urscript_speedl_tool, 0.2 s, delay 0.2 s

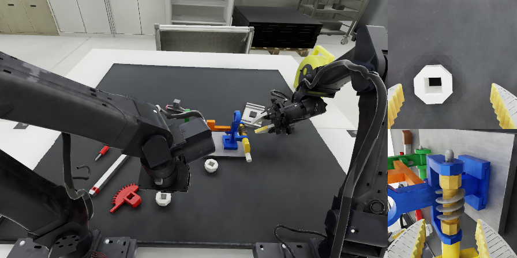R 222 426 515, -87 50 1, 50 87 -1, 35. L -48 442 296, 2 95 32, 100 0 -5, 63. Camera 522, 2 65 76, 100 -4 0

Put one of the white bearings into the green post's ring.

speedl(in_tool([0.000, 0.000, 0.000, 0.00, 0.00, 0.00]), a=5) # right
rq_move(156) # right
speedl(in_tool([-0.012, -0.015, 0.010, 0.03, -0.05, -0.02]), a=5) # left
rq_move(69) # left
